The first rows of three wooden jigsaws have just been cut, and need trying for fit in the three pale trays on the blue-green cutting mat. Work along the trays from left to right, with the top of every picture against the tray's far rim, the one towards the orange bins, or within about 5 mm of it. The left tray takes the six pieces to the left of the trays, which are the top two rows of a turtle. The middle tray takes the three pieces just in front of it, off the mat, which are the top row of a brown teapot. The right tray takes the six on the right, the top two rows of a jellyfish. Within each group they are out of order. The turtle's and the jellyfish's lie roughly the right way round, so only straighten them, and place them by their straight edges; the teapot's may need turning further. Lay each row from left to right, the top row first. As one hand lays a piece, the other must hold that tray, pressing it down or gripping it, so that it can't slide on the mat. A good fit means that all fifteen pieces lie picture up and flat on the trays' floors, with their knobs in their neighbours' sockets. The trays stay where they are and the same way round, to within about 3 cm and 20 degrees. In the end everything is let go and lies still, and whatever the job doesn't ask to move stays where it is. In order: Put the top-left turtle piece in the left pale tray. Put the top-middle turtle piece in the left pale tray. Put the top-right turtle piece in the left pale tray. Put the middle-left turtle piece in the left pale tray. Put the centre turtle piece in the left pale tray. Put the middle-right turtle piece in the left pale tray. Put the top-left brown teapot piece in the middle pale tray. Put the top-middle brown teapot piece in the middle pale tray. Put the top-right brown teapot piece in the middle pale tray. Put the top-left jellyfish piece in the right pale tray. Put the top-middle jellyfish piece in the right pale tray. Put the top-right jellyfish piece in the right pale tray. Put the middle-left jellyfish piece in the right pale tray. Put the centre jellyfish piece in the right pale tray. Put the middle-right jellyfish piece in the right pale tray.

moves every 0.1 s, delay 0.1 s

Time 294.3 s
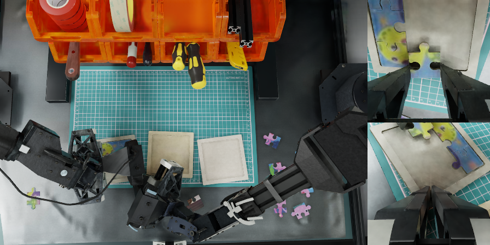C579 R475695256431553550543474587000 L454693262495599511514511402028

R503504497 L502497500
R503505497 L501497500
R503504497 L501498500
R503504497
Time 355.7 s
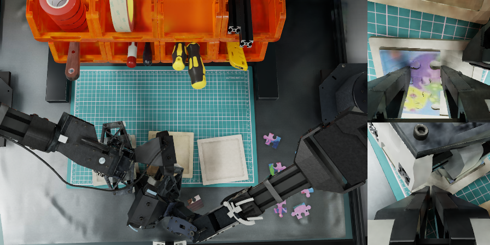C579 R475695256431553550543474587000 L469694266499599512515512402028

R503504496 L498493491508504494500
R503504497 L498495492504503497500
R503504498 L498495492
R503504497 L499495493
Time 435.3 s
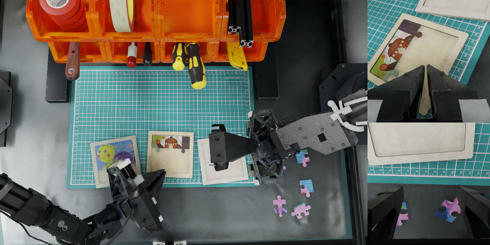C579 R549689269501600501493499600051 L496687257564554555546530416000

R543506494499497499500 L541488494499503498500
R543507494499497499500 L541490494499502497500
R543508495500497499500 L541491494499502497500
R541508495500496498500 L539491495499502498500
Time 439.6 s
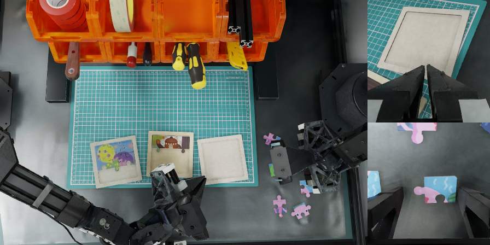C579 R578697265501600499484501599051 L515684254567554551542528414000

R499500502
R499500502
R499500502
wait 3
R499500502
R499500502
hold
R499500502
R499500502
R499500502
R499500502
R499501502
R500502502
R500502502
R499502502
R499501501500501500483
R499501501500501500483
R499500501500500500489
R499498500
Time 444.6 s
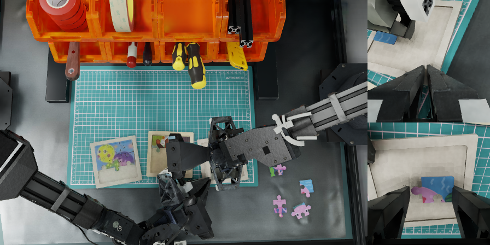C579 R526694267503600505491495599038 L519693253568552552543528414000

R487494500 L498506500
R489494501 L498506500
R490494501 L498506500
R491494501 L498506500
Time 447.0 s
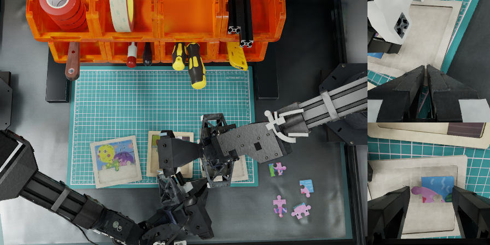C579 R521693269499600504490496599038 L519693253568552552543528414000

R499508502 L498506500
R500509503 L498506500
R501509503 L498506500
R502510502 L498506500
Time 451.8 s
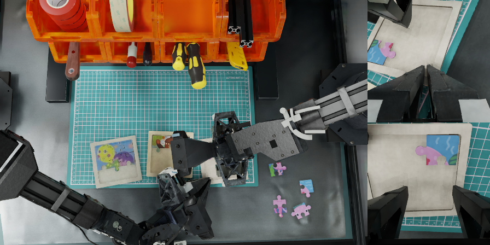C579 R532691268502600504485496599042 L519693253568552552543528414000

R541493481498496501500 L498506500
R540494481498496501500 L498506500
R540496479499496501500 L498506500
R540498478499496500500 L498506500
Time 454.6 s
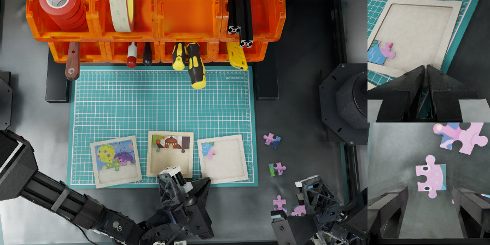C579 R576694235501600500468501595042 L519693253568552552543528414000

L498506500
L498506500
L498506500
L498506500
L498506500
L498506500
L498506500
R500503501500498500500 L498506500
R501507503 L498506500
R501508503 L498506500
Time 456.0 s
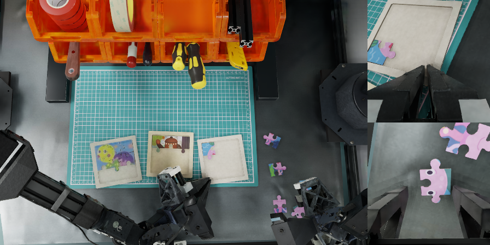C579 R576696235501600499466501594042 L519693253568552552543528414000

R502509506 L498506500
R502507506 L498506500
R502505506 L498506500
R502504506 L498506500
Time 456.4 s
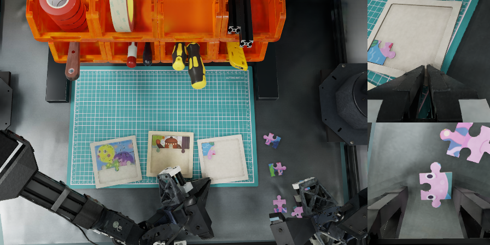C579 R576697235501600499465501594042 L519693253568552552543528414000

R502504506 L498506500
R502504506 L498506500
R502504505 L498506500
R501503505501500500482 L498506500
R501503505501500500482 L498506500
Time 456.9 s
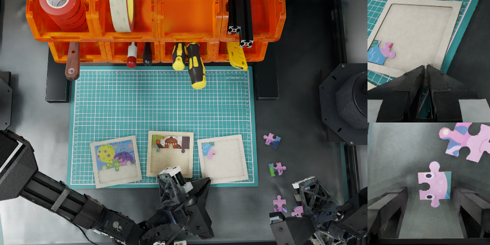C579 R576698235501600499465501594036 L519693253568552552543528414000

R501503504500500500488 L498506500
R502503503 L498505500
R501502503 L498506500
R501502503 L498506500
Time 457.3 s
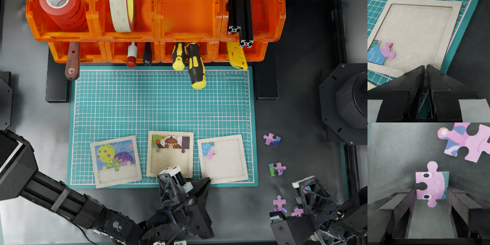C579 R576697235500600499465501594028 L519693253568552552543528414000

R501499502501500499507 L498506500
R501495502 L498506500
R497491506501502499500 L498506500
R491486507 L498506500
R480483514500504501500 L498506500
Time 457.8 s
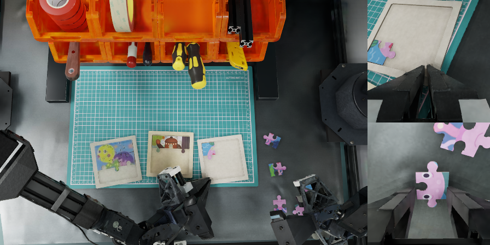C579 R577697237502600502465499594028 L519693253568552552543528414000

R469483519500507501500 L498506500
R468485517499507502500 L498506500
R467487519499506502500 L498506500
R465489520500505502500 L498506500
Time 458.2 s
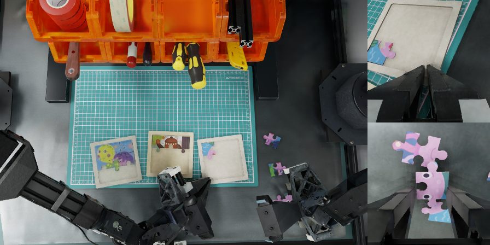C579 R568694244503600503471498596028 L519693253568552552543528414000

R465489519500505502500 L498506500
R464491521500506502500 L498505500
R464493522500506502500 L498506500
R465495522501506501500 L498506500
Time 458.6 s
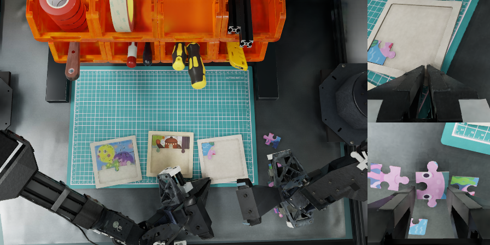C579 R557691251502600503476497597028 L519693253568552552543528414000

R465498524501506501500 L498506500
R464499524501506501500 L498506500
R466499523501506501500 L498506500
R466500523501506501500 L498506500
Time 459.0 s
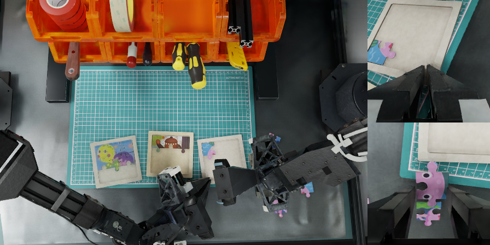C579 R546691259502600505483496598028 L519693253568552552543528414000

R469500522501505502500 L498506500
R472500520501505501500 L498506500
R476500516501504501500 L498506500
R484499510 L498506500
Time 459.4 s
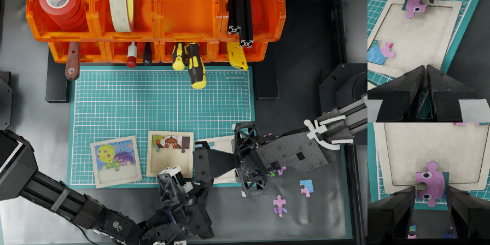C579 R538692266502600506488494599028 L519693253568552552543528414000

R487500508 L498506500
R487500508500502502500 L498506500
R487501509 L498506500
R486501509 L498506500
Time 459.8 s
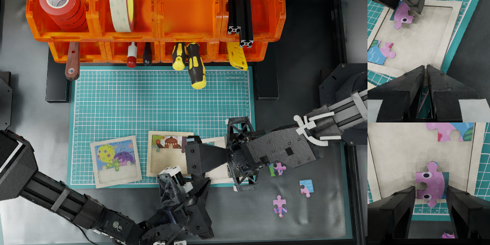C579 R535694268502600506489494599028 L519693253568552552543528414000

R487500507 L498506500
R488500506500502501500 L498506500
R490499506 L498505500
R492500505 L498506500
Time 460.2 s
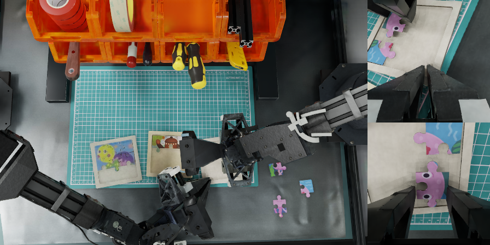C579 R532695270502600507491494599028 L519693253568552552543528414000

R493500505 L498506500
R493499504 L498506500
R493498503 L498506500
R494497502 L498506500
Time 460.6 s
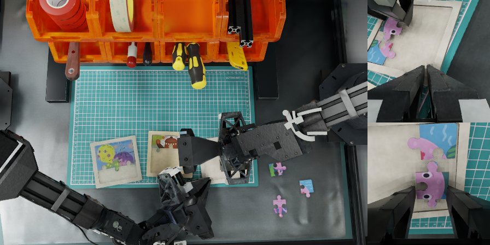C579 R532695271502600507491494599028 L519693253568552552543528414000

R494497502 L498506500
R495497502 L498505500
R495497502 L498505500
R496498501 L498506500
R497498500 L498506500
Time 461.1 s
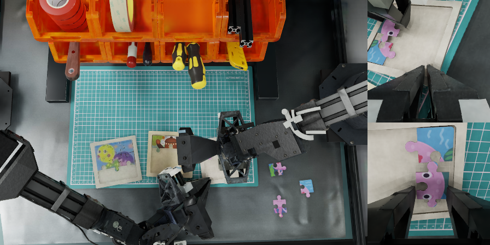C579 R531695271501600507491494599028 L519693253568552552543528414000

R498498500 L498506500
L498506500
L498506500
L498506500
L498506500
L498506500
L498506500
R499500500500498500500 L498506500
R497501502500497500500 L498506500
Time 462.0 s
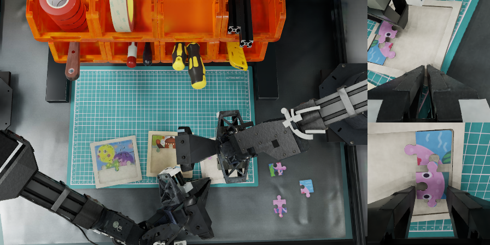C579 R530695271501600506491494599028 L519693253568552552543528414000

R497502502 L498506500
R498502502 L498506500
R499503501 L498506500
R499503501 L498506500
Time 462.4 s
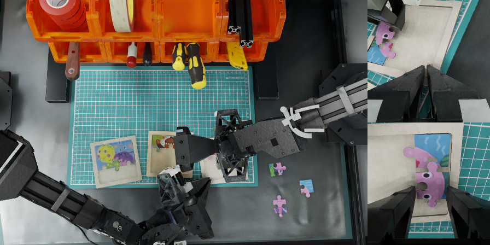C579 R530695272500600506489494599028 L519693253568552552543528414000

R499503501 L498505500
R500504501 L498505500
R500504500 L498506500
R500503500 L498505500
L498505500
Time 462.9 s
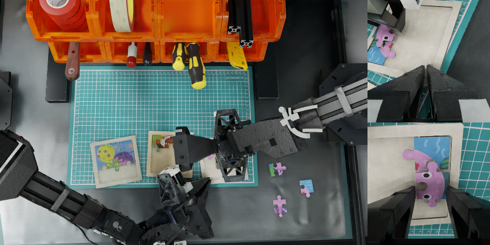C579 R529695272500600506489494599028 L519693253568552552543528414000

L498505500
L498506500
L498506500
L498506500
L498505500
L498506500
L498505500
L498506500
L498506500
L498505500
L498506500
R500499500500500500514 L498506500
R500499500500500500509 L498506500
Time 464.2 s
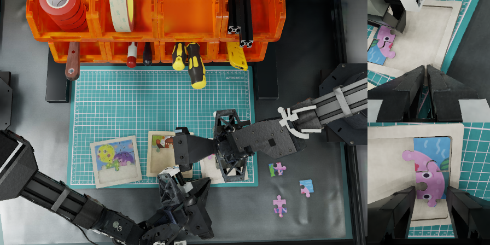C579 R529696272500600506489494599032 L519693253568552552543528414000

L498505500
L498506500
L498505500
L498505500
L498506500
L498506500
L498505500
L498505500
L498505500
L498506500
L498506500
L498506500
L498505500
L498505500
L498506500
L498505500
L498505500
R500496500 L498505500
R499491499 L498506500
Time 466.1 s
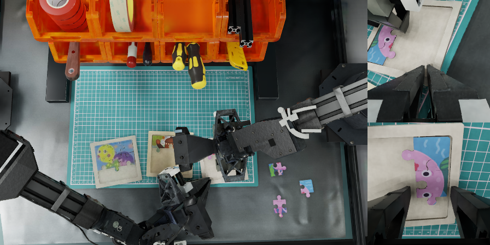C579 R530696272501600507489494599037 L519693253568552552543528414000

R506486495499500501515 L498506500
R513481491498500501515 L498506500
R525483485498501501509 L498505500
R537490480 L498505500
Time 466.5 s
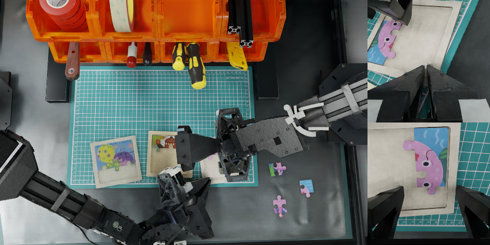C579 R532691271501600506490494599051 L519693253568552552543528414000

R540494479498500500500 L498506500
R540497479 L498505500
R540499480 L498506500
R538500481498500500500 L498506500
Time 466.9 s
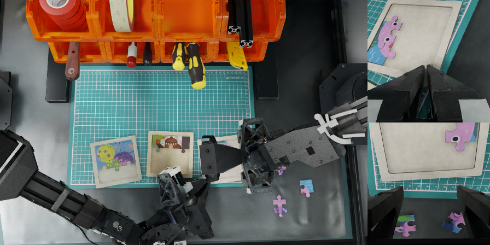C579 R545690264501600505491496599051 L519693253568552552543528414000

R540502480 L498505500
R540503481498500500500 L498505500
R539504481 L498506500
R540505481498500500500 L498506500
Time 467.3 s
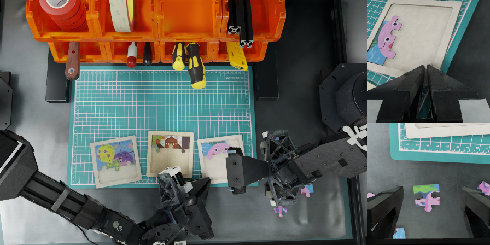C579 R557691258501600503492497600051 L519693253568552552543528414000

R540506482 L498505500
R537506484 L498506500
R527505490499499499500 L498506500
R522505492 L498505500
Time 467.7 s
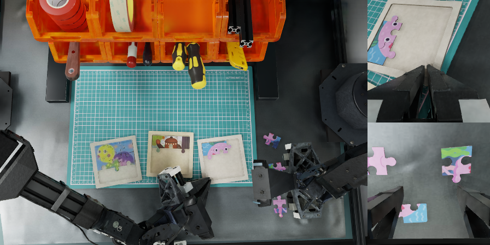C579 R568692252501600501492499600051 L519693253568552552543528414000

R520507494 L498505500
R520507493 L498506500
R518507494 L498505500
R516506496500500499500 L498505500
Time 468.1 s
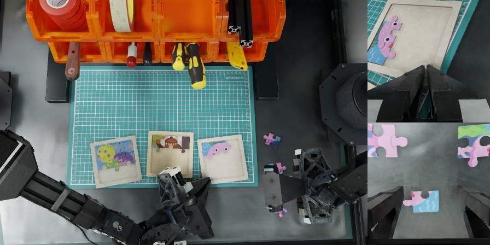C579 R573693250500600500492500600051 L519693253568552552543528414000

R514506497 L498505500
R513506498 L498505500
R513506498 L498506500
R513506499 L498506500
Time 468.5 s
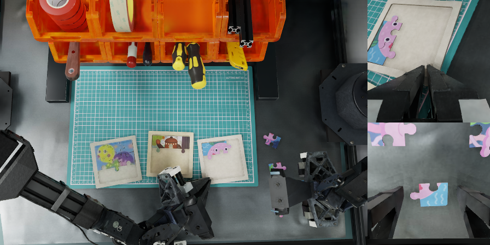C579 R576694248500600499493501600051 L519693253568552552543528414000

R512506500 L498505500
R509505501 L498505500
R507505502 L498505501
R506504502 L498505500
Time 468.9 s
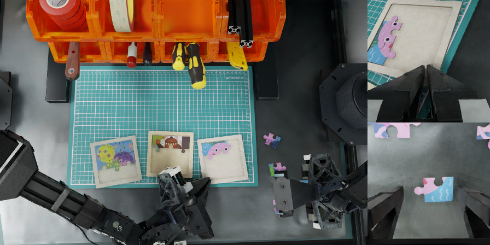C579 R577695247500600499493501600051 L519693253568552552543528414000

R506504502 L498506500
R506504502 L498506500
R506504503 L498505500
R505504503 L498505500
R503503502 L498505500
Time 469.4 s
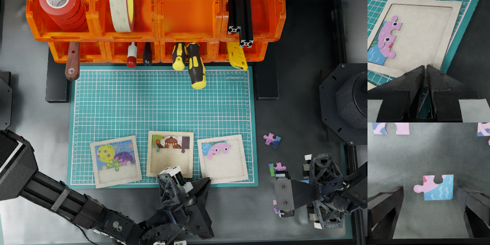C579 R579695248501600500492500600051 L519693253568552552543528414000

R501502501 L498505500
L498505500
L498506500
L498505500
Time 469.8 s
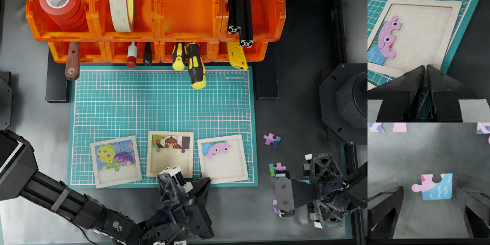C579 R579696248501600500492500600051 L519693253568552552543528414000

L498505500
R500503500499499500500 L498505500
R500505500 L498505500
R500506500 L498505500
R500506501 L498506500
R500504501 L498506500
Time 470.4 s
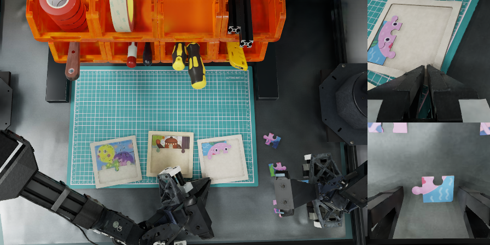C579 R579697248501600499492501600051 L519693253568552552543528414000

R500503501 L498505500
R500503501 L498505500
R500503502 L498505500
R500503502 L498505500
R500502501 L498505500
R500502501500499500483 L498506500
R500502501500499500483 L498505500
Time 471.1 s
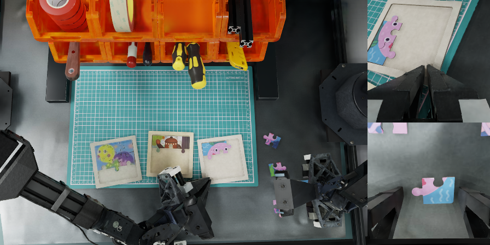C579 R579697248501600499492501600046 L519693253568552552543528414000

R500500502500499500489 L498505500
L498505500
L498505500
L498506500
R499496501500500500506 L498506500
R499493501 L498506500
R495488504 L498505500
